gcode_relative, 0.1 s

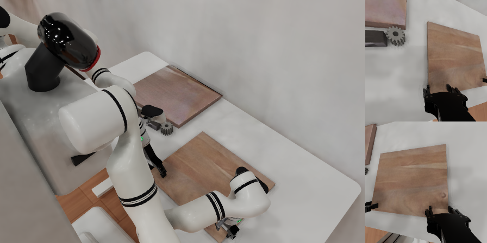R 206 -377 30, 11 19 -98, -2 -98 -19, 59. L 216 -86 32, 11 -30 -95, -4 -95 30, 59. Camera -174 -562 894, 52 47 -71, 68 -73 1

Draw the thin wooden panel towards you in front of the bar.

T1 G91 G1 X-12.9 Y7.0 Z0.6 A-0.2 B1.2 C0.6 S59.4
T2 G91 G1 X-12.9 Y6.8 Z-0.9 A1.2 B2.5 C0.6 S59.4
